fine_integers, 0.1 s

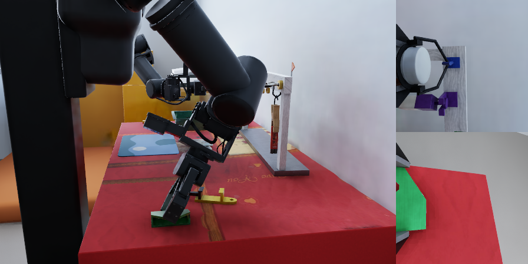R 104 -488 24, -50 -28 -82, -1 95 -31, 77. L 373 200 193, 99 -14 2, -14 -99 1, 41. Camera 73 -1070 334, 15 96 -24, 99 -15 0
10396,-48772,2446,-928,-25905,4201,7705,37350,19967,19290,21227,-1417,21690,4093

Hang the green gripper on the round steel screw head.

10405,-48768,2426,-928,-25905,4200,3646,38173,19965,17840,21280,-1431,21670,0
